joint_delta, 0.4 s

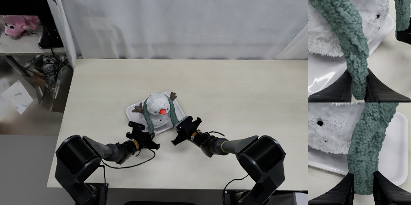R joints 39 108 -32 -1 -31 -6, 314 -53 59, 61 48 -63, 68 -73 9, 21. L joints -43 102 -22 1 -35 -27, 264 69 55, 57 -50 -65, -40 -86 31, 12. Camera -44 40 958, 47 2 -88, 4 -100 0

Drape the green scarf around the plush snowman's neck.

R499539500512461488479 L509537505493447522488
